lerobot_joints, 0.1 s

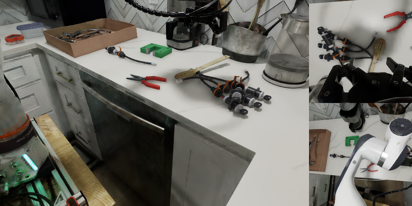R joints -11 15 -8 -93 1 109 -22, 609 -210 165, -2 -2 -100, -3 100 -2, 84. Camera 37 -607 392, 54 61 -58, 75 -67 -2
{"j1.pos": -11.3, "j2.pos": 14.7, "j3.pos": -8.5, "j4.pos": -92.9, "j5.pos": 1.1, "j6.pos": 109.1, "j7.pos": -21.9, "grip.pos": 100}

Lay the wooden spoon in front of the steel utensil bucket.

{"j1.pos": -12.7, "j2.pos": 18.7, "j3.pos": -8.5, "j4.pos": -86.6, "j5.pos": 3.1, "j6.pos": 106.7, "j7.pos": -23.9, "grip.pos": 100}
